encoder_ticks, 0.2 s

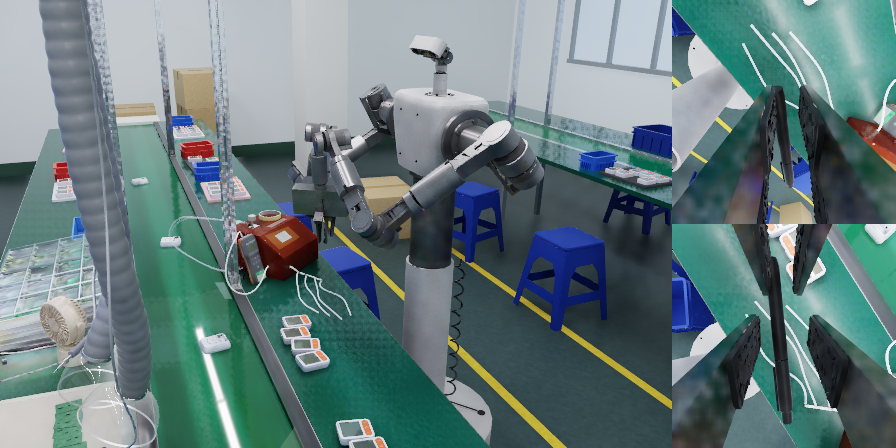R joints 151 -92 -126 -108 54 123 16, 351 -47 256, 21 35 -91, 84 -54 -1, 32. L joints -137 -109 157 -93 -49 114 -150, 374 -9 252, -8 -12 -99, 84 -54 0, 14. Camera 952 1674 949, -33 -88 -34, -94 35 0
3770,1003,612,820,2662,3450,2232,32,485,810,3836,986,1487,3350,343,14

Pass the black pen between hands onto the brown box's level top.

3761,1005,612,818,2657,3443,2221,32,485,810,3836,986,1487,3350,343,0
